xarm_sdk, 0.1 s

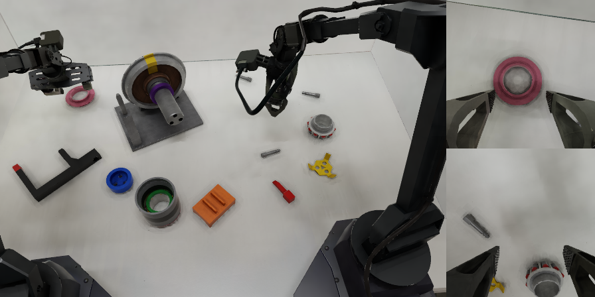R 409 -216 108, 2 1 -100, 88 -48 1, 64. L 590 325 62, 45 4 -89, 6 -100 -1, 67. Camera -119 -3 715, 56 -8 -83, -15 -99 -1
right.set_servo_cartesian([408.6, -216.3, 108.4, 179.2, -0.9, 61.6])
right.set_gripper_position(799)
left.set_servo_cartesian([590.1, 325.3, 61.8, -179.5, -27.0, 3.4])
left.set_gripper_position(839)

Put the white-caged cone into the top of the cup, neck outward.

right.set_servo_cartesian([399.8, -256.9, 97.8, 180.3, 0.2, 59.2])
right.set_gripper_position(808)
left.set_servo_cartesian([590.1, 325.3, 61.7, -179.5, -27.0, 3.4])
left.set_gripper_position(845)
